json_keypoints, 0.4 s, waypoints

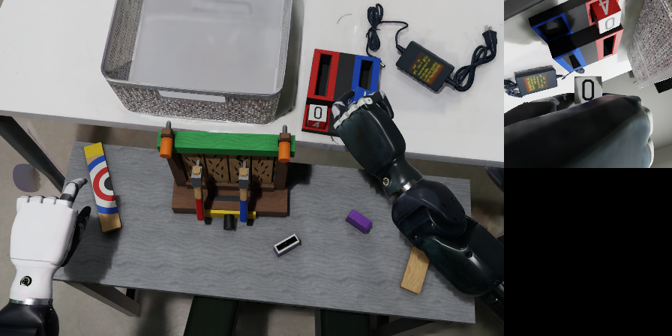R 566 -86 118, 84 2 -54, 21 91 35, 29, tips -29 85 167, -31 137 177, -32 98 117, -51 101 113, -69 103 108. L 390 323 77, 74 -12 -66, 67 3 74, 40, tips -12 93 169, -14 149 179, 0 104 118, 20 108 119, 38 109 119. Camera 150 50 875, 36 3 -93, 8 -100 0
{"right": {"points": [464.4, -88.0, 182.5, 560.5, -108.2, 109.4, 570.6, -63.6, 126.6], "thumb": [-29.2, 85.0, 167.3], "index": [-31.2, 136.7, 176.5], "middle": [-32.5, 97.8, 116.8], "ring": [-51.2, 100.5, 112.9], "little": [-68.8, 102.9, 107.6]}, "left": {"points": [301.0, 336.8, 156.2, 409.7, 323.6, 98.6, 369.6, 321.8, 54.4], "thumb": [-12.4, 92.5, 169.5], "index": [-14.0, 149.2, 179.4], "middle": [0.2, 104.3, 117.6], "ring": [19.8, 107.6, 119.2], "little": [37.6, 109.4, 119.4]}}

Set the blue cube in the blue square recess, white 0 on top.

{"right": {"points": [489.0, -101.8, 225.3, 572.2, -95.5, 138.4, 582.2, -83.7, 151.1], "index": [-31.2, 136.6, 176.5]}, "left": {"points": [301.0, 336.7, 156.2, 411.6, 323.6, 100.8, 367.7, 321.6, 52.3], "index": [-14.0, 149.0, 179.4]}}
